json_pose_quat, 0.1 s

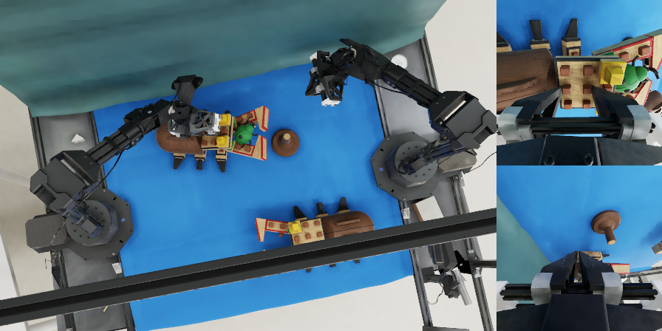R 243 -204 152, -9 50 -86, -99 0 11, 0. L 192 97 115, -10 -43 -90, -22 -87 44, 45. Camera -193 47 1399, 20 -3 -98, -18 -98 0
{"right": {"position": [0.243, -0.204, 0.152], "rotation": [0.144, -0.674, 0.691, 0.218], "gripper": 0.000}, "left": {"position": [0.192, 0.097, 0.115], "rotation": [0.223, 0.967, -0.120, -0.024], "gripper": 0.045}}

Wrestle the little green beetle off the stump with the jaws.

{"right": {"position": [0.246, -0.203, 0.151], "rotation": [0.142, -0.672, 0.693, 0.220]}, "left": {"position": [0.192, 0.105, 0.116], "rotation": [0.223, 0.966, -0.130, -0.022], "gripper": 0.000}}
